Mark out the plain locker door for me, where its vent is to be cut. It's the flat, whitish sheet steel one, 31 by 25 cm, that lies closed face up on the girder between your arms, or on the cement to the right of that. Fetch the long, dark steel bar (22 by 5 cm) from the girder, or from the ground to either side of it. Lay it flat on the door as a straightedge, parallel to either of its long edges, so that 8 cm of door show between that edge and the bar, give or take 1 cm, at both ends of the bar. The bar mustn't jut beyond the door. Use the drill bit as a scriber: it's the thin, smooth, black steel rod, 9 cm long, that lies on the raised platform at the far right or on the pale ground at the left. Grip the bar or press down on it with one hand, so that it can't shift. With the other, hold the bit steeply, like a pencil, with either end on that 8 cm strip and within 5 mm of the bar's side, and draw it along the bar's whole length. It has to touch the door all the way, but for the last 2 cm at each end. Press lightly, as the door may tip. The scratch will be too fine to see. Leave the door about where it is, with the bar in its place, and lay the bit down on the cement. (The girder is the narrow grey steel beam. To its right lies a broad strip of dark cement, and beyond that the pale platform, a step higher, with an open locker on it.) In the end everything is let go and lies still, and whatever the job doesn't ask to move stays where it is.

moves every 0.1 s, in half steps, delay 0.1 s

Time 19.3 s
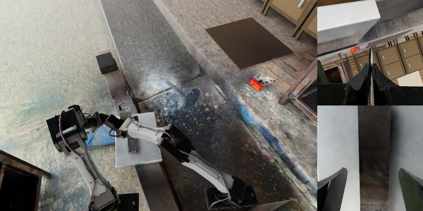C556 R455735364492578561598496518076 L424722381547570554457465583005

R504484487
R500468489503498497500
R491444495507498501500
R491430495510496504500 L504500498
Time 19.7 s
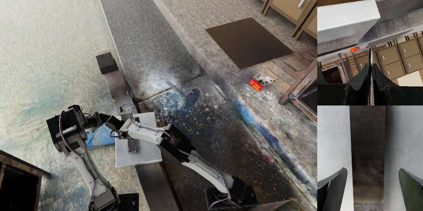C556 R457735363494579561598495518076 L424722381547570554457465583005

R494422497513498504500 L507502498
R496434499512498508489 L517504500501502501496
R492446500510496512489 L525508499
R493468499505494518476 L535512500500504503496
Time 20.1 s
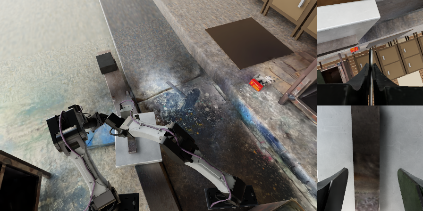C556 R458727362492578562598497517066 L425722381547570554458465583005

R487478502502492527483 L541516497500504503496
R476482502500490533473 L542516496
R472478509497490538483 L540516496500502503496
R468474514497492541473 L537514499
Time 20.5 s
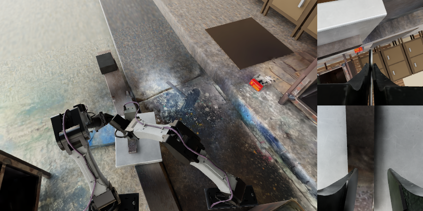C556 R461729361485578561598504519033 L431724382548571552462464585005

R468472511496490543483 L535512500503502503496
R466472507496490543474 L535512500
R463472504497490544483 L535512500501500501496
R460470504500490535494 L524510498
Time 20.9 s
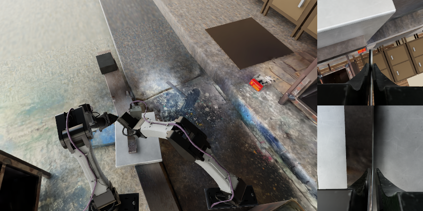C556 R463730361474578557596518520000 L436725382548571552464462585005

R459468505501492528500 L517506497
R458464504503494523500 L507506496
R465468502502494518500 L504506493
R470470502502496516500 L505506491
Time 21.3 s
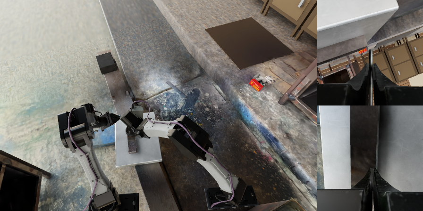C556 R461730362468577556595524521000 L437726383548571552465461585005

R472470501503496514500 L505506491
R476474502502498513500 L505502494
R482480502502498510500
R489492500 L503494503
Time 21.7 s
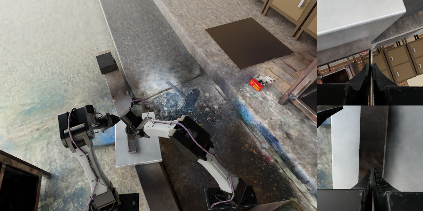C556 R458726362463574556593529522000 L438727382547571552463463585005

R496500499 L501494501
L500494500
L499494501
L499494501
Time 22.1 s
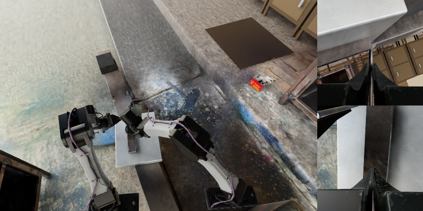C556 R457726362462574556593530523000 L438727382547571552463463585005

L499494501
L499494501
L499494501
L499494501
L499494501
L499494501
L499496501
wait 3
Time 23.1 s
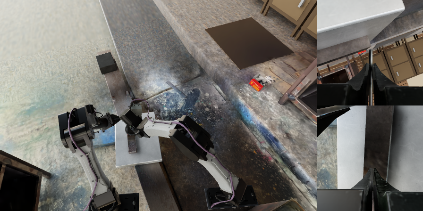C556 R457726362462574556593530523000 L438726382547571552463462585005

R501508499 L503506500
R500514497 L506512500
R497526497 L510516501501500501496
R496536499 L511522500
R496548499 L514526500
R500562497 L513528501
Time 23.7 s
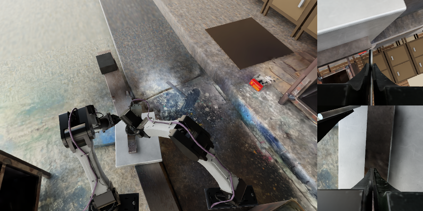C556 R456725363461572557592532523000 L439727382547571553464461585005

R503572494497502494500 L513530501
R508580491497502492500 L513534498
R514580488494500489500 L513538495
R515574487494500489500 L514540494
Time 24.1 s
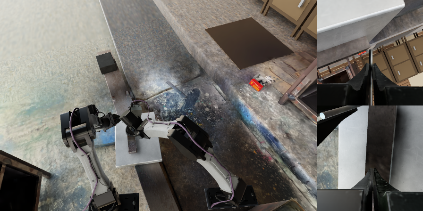C556 R456729363461572557592532523000 L440727383546570555464458584005

R514562488495500490500 L513544493494500497496
R512556490495500490500 L514548491493500499496
R511552491497500492500 L514550488491500497496
R510550490497500492500 L514550488491498497496
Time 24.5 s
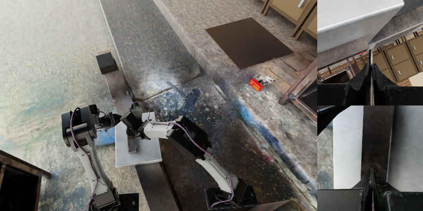C556 R457731362461573557592532523000 L441727384546570555465457583005

R510550490497500492500 L511548488491498497496
R511550491495500490500 L510546487491500497496
R511546491497500492500 L510546487491500497496
R507530493498500493500 L511546486490500496496
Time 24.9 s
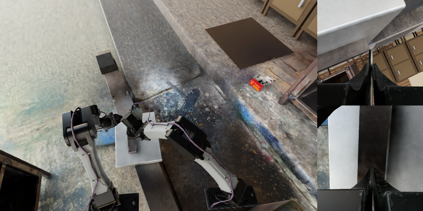C556 R457734362462574556593530522000 L441728384546569556464457583005

R500500500500500500500 L500500500500500500496
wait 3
R500504500 L501506496497500500496
R500506500 L501512490494500497496
R499510499 L502516486491500497496
R499512499 L502522483490500496496
R499514499500500497500 L504526482490500496496
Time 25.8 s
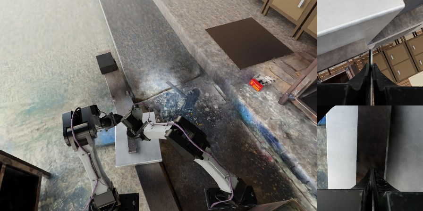C556 R457734362462574556592531522000 L441728384545569556464456583005

R501516496 L505530480490500496496
R504518496 L507534481490500496496
R505520494 L508538480490500496496
R507522493498500493500 L509542481490500496496
R510524493497500492500 L512546481490500496496
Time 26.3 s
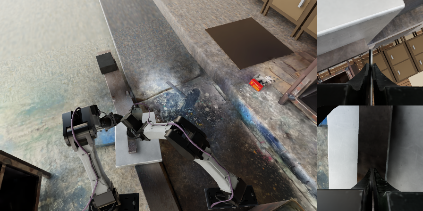C556 R457734362462573556592531523000 L441728384545569556464456583005

R510524493497500492500 L512546481490500496496
R510524493497500492500 L512546481489500497496
R510524493497500492500 L512544478487500496496
R510524493497500492500 L513538477487502496496
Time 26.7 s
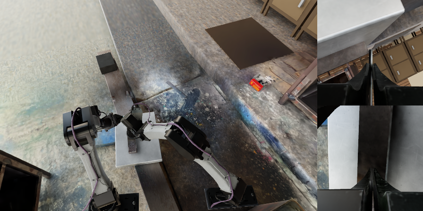C556 R457734362462573556592531523000 L441729385545569557464456582005

R510524493497500492500 L514534480489502495496
R510524493497500492500 L515532481490502496496
R510524493496500493500 L514524483490502496496
R511524491496500493500 L511512488494502497496
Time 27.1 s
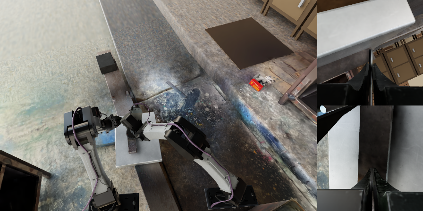C556 R456734362462573557592531523000 L442733383545571555463459583005

R513524493496500493500 L510506493
R513524493496500493500 L508506494
R513522493496500493500 L508506494
R513524493496500493500 L508504494
R513524493496500493500 L508504494
R513522493496500493500 L508504494
R513524493496500493500 L507504496
R513524493496500493500 L507504496
R513524493496500493500 L507504496
R513524493496500493500 L507504496
R513524493496500493500 L507504496
R513524493496500493500 L507504496
R513524493496500493500 L507504496
R510518493497500494500 L507506490
R508512494 L507508487
R508512494 L509508476
R508514494 L512508464
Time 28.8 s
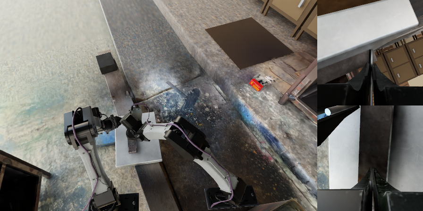C556 R456734362462573557593530522000 L442733383545570556463458583005

R508514494 L513508452
R508514494 L513506443493502496496
R508514494 L514506433489502495497
R508514494 L515506429487502493497
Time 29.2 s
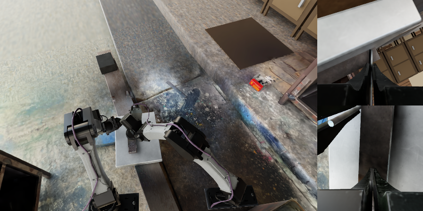C556 R456734362462572558593530522000 L442733380544568559464453581005

R508514494 L515506426487502493497
R508512494 L515506423487502493497
R508514494 L515504423486502495497
R508514494 L513506422486502495496
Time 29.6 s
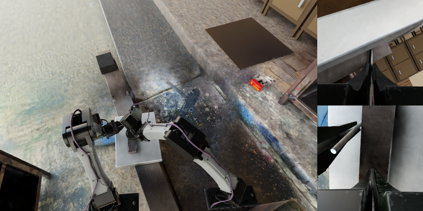C556 R456734363462572558593530522000 L443733375544568559463453581005

R510514493 L512504423487502493496
R510514493 L512504423487502493496
R510514493 L512504423487500493496
R508514491 L513504425487500493496
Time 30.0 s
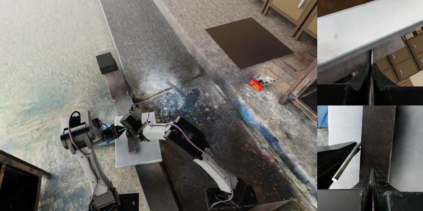C556 R456734363463572558593530522000 L445733367544568559463454581005

R510514493 L512504426489500495496
R510512493 L512504426489502495496
R508512491 L513504425487502493496
R508512491 L513504425487502493496
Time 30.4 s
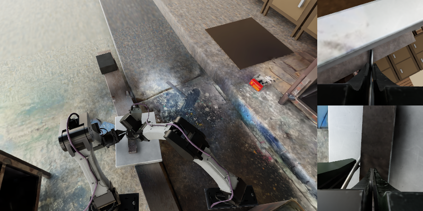C556 R456734363463572558593530522000 L446733361544568559463454580005

R507512493 L513504425489502495496
R505510494 L512504423489500495496
R505510494 L513504422489500495496
R505510494 L513504425487500493496
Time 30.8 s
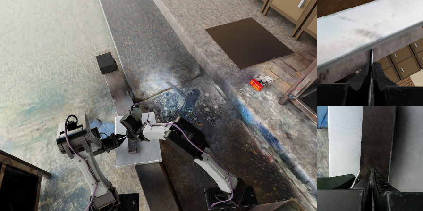C556 R456734363463572558593530522000 L447733354543568560462454580005

R505510494 L513504425486500495496
R505510494 L513504425489502495496
R505510494 L512504423489502495496
R505510494 L513504425489502495496
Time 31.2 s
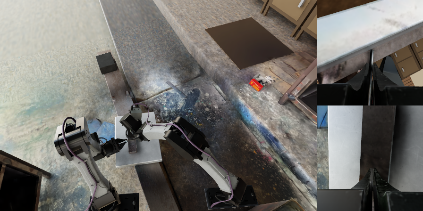C556 R456734363463573558593530522000 L448733348544567559462454580005

R505510494 L513504425489502495496
R505510494 L513504425489500497496
R505510494 L513504425489500497496
R505510494 L512504426489500497496
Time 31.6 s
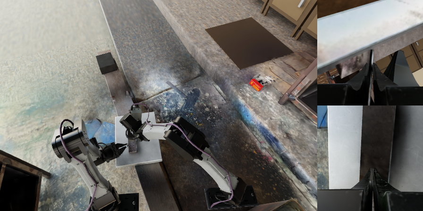C556 R456734363463573558593530522000 L449733341544567559462454580005

R505510494 L512504426489500497496
R507510496 L512504426489502497496
R507510496 L511504428489500497496
R505510494 L511504430490500499496
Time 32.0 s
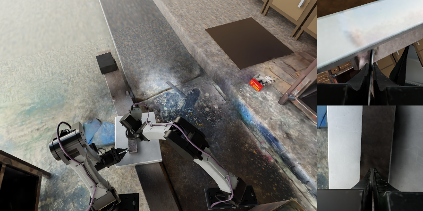C556 R456734363463573558593529522000 L450733335545567559461455581005

R505510494 L507504443490500499496
R505510494 L504504457492500500496
R504510496 L503504467490500502496
R505510494 L503504470489500500496
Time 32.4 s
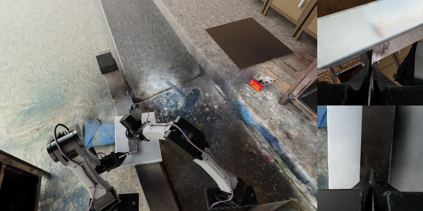C556 R456734363463573558593529522000 L451733331545567559462455581005

R505510494 L503504470489498500496
R505510494 L503504470489498500496
R505510494 L503504470490498499496
R505510494 L502504474489498497496
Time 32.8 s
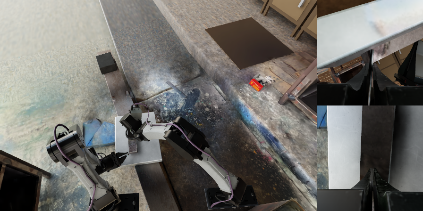C556 R456734363463573558593529522000 L451733330545567559462455581005

R505510494 L502504477489498497496
R505510494 L501504482489498497496
R505510494 L500504486491498497496
R505510494 L496506493494496500496
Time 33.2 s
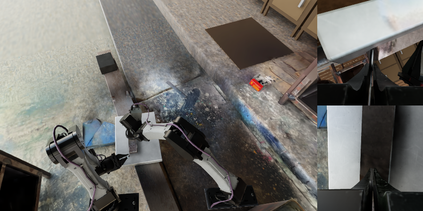C556 R456734363463573558593529522000 L453733327548568555462459583005

R505510494 L487504505499496504496
R505510494 L483504512502496507496
R505510494 L481504515503496508496
R505510494 L479504516503496508496
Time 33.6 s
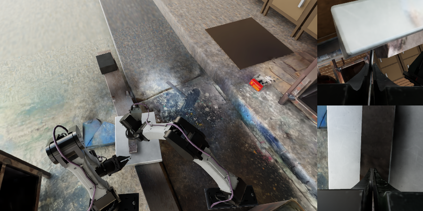C556 R456734363463573558593529522000 L454733325550568553462462584005

R505510494 L482502516504496507496
R505510494 L482502516504496507496
R505510494 L483502515504496507496
R505510494 L486498512503496506496
R505510494 L486492509503496506496
R504504496 L489480506503496506496
R504498496 L492468503503496506496
R503484497 L499456507509502505496
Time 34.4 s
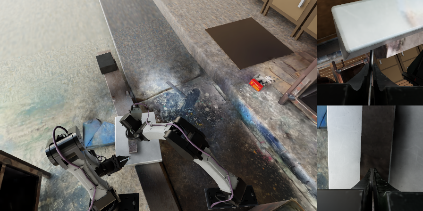C556 R456734363463573558593529522000 L452732326545572553462461584005

R503472497499500499500 L513450507510506501496
R513456504 L532452519516520504496
R523442511 L546454533521534509496
R559428528501504496514 L561458546529548516496
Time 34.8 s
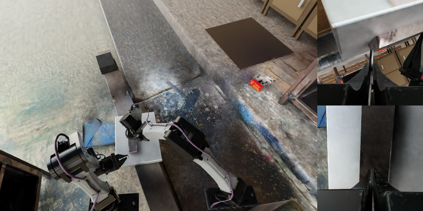C556 R457734362464573558593529522000 L454728326544573552470457585005

R593416541501504493508 L560456562536552520496
R629404564503506491509 L559456575543556524496
R644392586507508493500 L562456577547556526496
R633370592516508501508 L567460574547558526496
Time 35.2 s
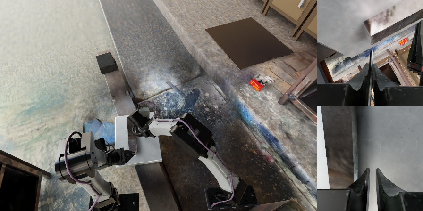C556 R478736365476583551597518516010 L464726331548574547499447585005

R617352589521504506506 L571460573550558525496
R611348577523500508510 L574462573552560524496
R615356570524500506506 L578466571552560524496
R626368561523500505510 L584474568553562523496
